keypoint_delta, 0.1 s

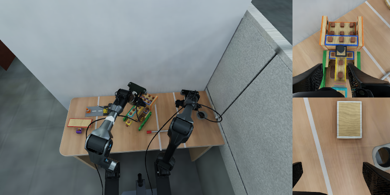R 282 933 549, 5 96 28, 98 0 -19, 98. L -54 816 522, 22 89 41, 87 1 -50, 42. Camera 1026, 0 83 56, 100 0 0

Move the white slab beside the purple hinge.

R539518543494503494503502494 L453497461487496527468496503
